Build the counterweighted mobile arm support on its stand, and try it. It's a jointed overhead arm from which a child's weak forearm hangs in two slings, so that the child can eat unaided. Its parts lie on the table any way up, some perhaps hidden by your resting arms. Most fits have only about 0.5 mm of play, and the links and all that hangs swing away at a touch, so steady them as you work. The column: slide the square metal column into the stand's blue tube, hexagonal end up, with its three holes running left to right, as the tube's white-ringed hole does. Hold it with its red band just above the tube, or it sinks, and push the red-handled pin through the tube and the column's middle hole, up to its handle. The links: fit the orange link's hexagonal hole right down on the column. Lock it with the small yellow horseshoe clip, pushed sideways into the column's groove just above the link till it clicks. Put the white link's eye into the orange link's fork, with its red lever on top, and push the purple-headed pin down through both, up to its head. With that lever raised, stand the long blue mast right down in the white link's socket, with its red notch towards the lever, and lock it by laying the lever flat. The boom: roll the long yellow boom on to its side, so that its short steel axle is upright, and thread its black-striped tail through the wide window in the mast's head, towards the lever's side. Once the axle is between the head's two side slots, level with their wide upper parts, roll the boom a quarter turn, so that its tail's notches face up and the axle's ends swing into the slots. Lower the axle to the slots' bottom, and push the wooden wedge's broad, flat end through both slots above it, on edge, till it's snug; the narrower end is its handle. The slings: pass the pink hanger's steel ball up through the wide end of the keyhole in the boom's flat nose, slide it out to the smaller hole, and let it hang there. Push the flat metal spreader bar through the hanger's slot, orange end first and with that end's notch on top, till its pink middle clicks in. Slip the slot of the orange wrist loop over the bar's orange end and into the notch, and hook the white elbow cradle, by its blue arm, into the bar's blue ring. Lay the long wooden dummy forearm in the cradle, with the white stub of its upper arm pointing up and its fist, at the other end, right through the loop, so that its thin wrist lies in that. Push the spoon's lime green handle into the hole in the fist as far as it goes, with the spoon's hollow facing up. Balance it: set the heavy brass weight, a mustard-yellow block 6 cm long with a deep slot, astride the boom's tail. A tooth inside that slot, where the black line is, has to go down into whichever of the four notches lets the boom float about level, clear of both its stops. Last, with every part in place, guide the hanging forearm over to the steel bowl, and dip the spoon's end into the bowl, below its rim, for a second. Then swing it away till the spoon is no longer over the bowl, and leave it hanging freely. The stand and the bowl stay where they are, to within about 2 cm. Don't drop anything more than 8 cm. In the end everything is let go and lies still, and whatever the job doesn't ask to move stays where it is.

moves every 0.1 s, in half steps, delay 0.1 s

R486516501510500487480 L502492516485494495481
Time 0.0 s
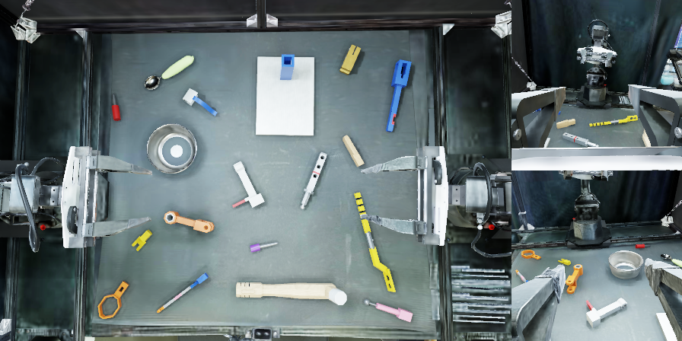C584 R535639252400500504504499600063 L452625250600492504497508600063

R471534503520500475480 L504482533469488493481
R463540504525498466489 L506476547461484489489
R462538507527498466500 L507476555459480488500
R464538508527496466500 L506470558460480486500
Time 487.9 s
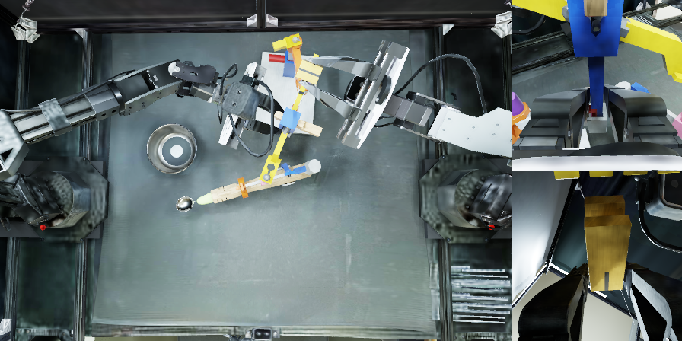C584 R511611293406478526467541415024 L507658282587539471536489593011

R497508499503498507490
R499504498
R499496498
R500496500
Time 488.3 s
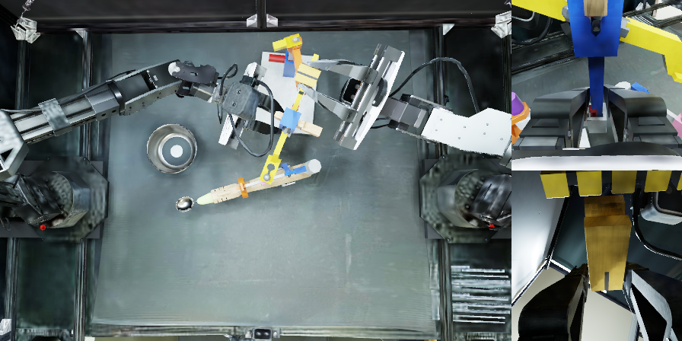C584 R510613293406475525467541415024 L507658282587539471536489593011

R498496501
R498494501
R500498500503500501490
R502504499502500499490
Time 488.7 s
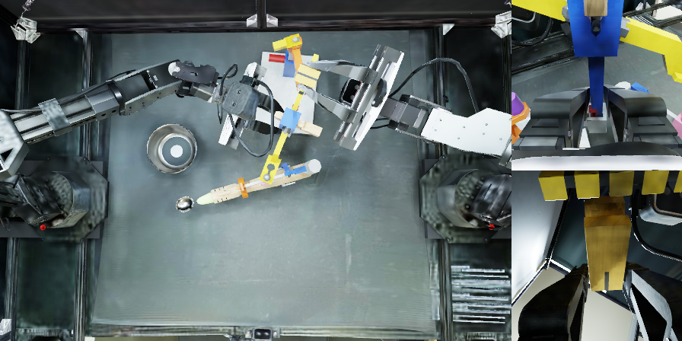C584 R510613293406476525467540415024 L507658282587539471536489593011

hold
hold
R501492502
R501492502
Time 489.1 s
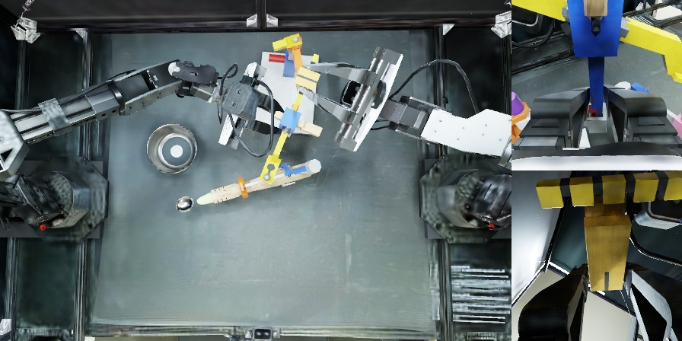C584 R511615293406477525467541415024 L507658282587539471536489593011

R501492502
R501492502
R501492502
R501492502
R501492502
R501492502
R501492502
R501492502
R501492502
R501492502
R499492503503500501490
R495494504504500499490
R496496506
R497496508
R499498509
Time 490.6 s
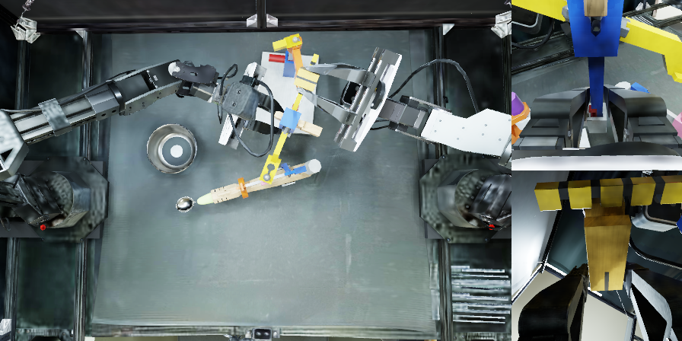C584 R510615293406478524468542415024 L507658282587539471536489593011

R499500509
R502504510
R502510510
R503520514
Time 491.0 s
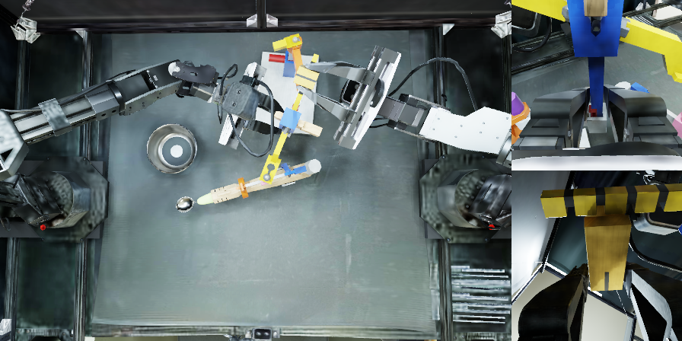C584 R510616294406477524468542415024 L507658282587539471536489593011

R503524514
R505518513
R504514511
R504516509
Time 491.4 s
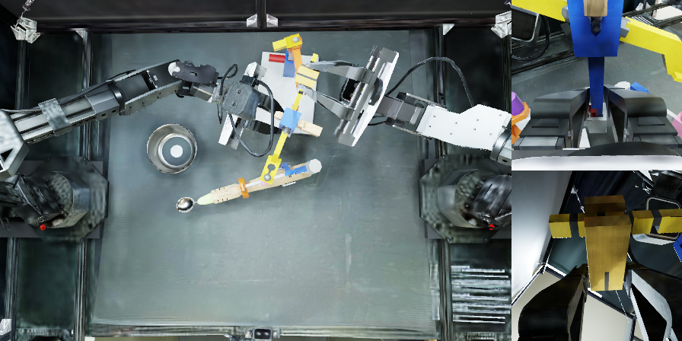C584 R511620295406477524468543415024 L507658282587539471535490593011

R504516509
R502512510
R502512510
R504512509
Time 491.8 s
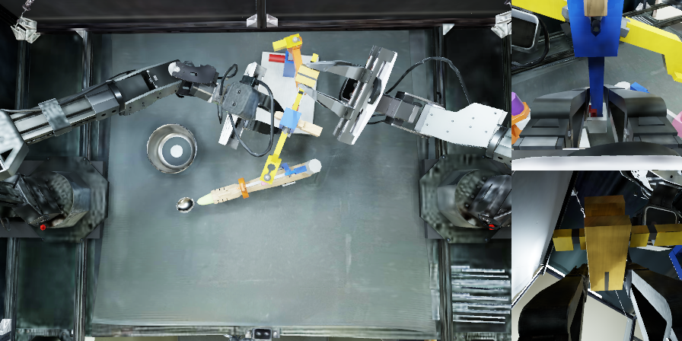C584 R511622296406477524468542415024 L507658282587539471536490593011

R503508507
R501506504
hold
hold
